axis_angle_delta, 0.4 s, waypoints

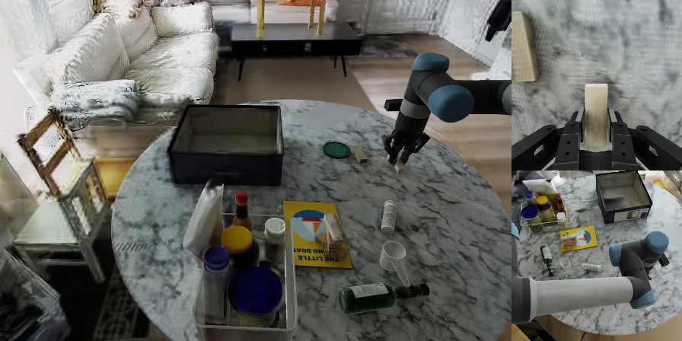R 691 -381 38, 0 0 -100, -54 -84 0, 23. Camera 359 434 613, 60 -49 -63, -63 -78 0

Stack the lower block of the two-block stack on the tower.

position: 0.0 15.5 4.2; rotation: -0.18 -0.24 0.95 0.1; gripper: 0.0
